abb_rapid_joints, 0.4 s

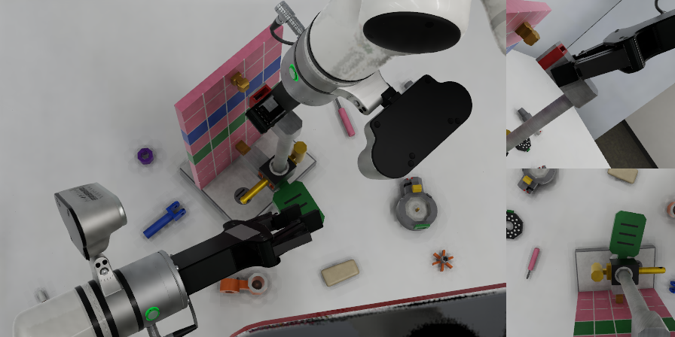R joints 70 98 -120 -86 57 90 -142, 381 -11 253, 26 17 -95, -54 84 0, 24. L joints -11 -87 145 95 17 24 263, 257 -15 251, 33 -91 -24, -48 -38 79, 30. Camera 100 55 831, 35 -6 -93, -16 -99 0
T_ROB_R: MoveAbsJ [70.5,98.0,-120.1,-85.9,56.7,89.8,-141.6], vmax, fine, tool0;
T_ROB_R: g_MoveTo 24.0;
T_ROB_L: MoveAbsJ [-11.1,-86.9,145.2,94.9,16.6,24.0,262.6], vmax, fine, tool0;
T_ROB_L: g_MoveTo 29.8;

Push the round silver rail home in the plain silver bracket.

T_ROB_R: MoveAbsJ [71.6,98.4,-120.0,-83.6,57.1,89.8,-142.5], vmax, fine, tool0;
T_ROB_R: g_MoveTo 0.0;
T_ROB_L: g_MoveTo 30.7;
